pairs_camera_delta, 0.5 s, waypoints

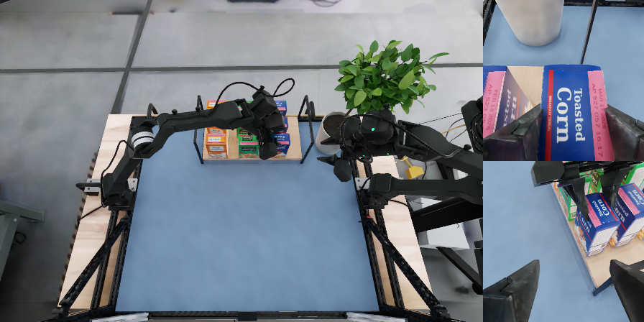R 248 -31 746, -71 6 70, 32 -87 39, 52. L 134 -75 876, 70 29 65, 1 91 -42, 38. Camera 920, 0 -41 -91

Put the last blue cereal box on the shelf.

R: position x=+0 y=+0 z=+0 rotation rx=+0.0 ry=+0.1 rz=+0.0 grip=-1 | L: position x=-1 y=+2 z=+4 rotation rx=+0.0 ry=-0.5 rz=+0.3 grip=+14
